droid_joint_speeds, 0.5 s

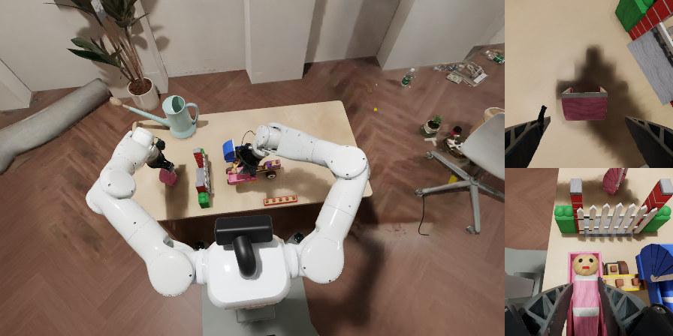R joints 17 -59 -30 -88 64 24 44, 437 8 205, -4 49 -87, 100 9 0, 24. L joints -25 -50 67 -66 -96 43 -33, 500 372 138, 8 -7 -99, -46 -89 2, 79. Camera -138 -21 1304, 46 -1 -89, -6 -100 -2

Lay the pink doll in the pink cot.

[-0.07, -0.01, -0.02, 0.03, -0.03, -0.07, -0.03, 1.00, 0.08, -0.04, 0.03, 0.04, -0.09, -0.04, 0.08, 0.03]
